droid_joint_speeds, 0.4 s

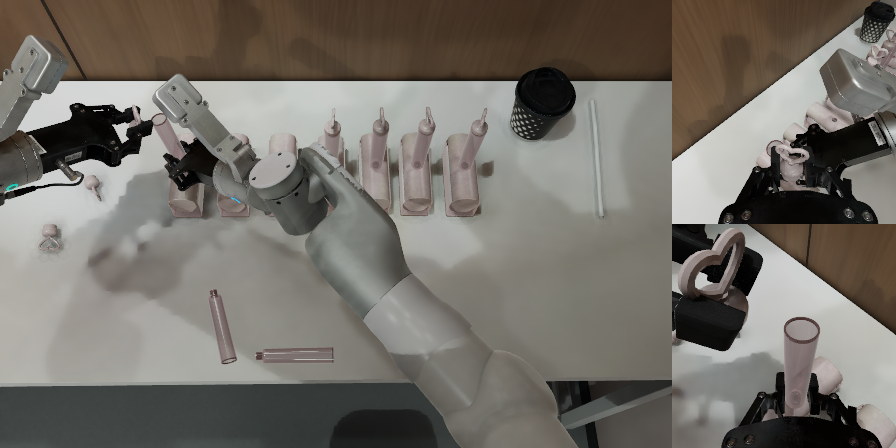R joints 55 -11 -51 -45 28 34 11, 611 215 97, 53 66 -54, 78 -63 -1, 20. L joints -96 65 110 -85 -82 9 -28, 587 244 210, 62 -64 -45, -71 -70 0, 21. Camera 146 3 872, 42 -1 -91, 1 -100 2

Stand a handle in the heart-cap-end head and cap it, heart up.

[0.10, 0.00, -0.21, 0.13, 0.25, -0.11, -0.06, 1.00, 0.06, -0.12, -0.01, 0.09, -0.03, -0.08, 0.04, 1.00]
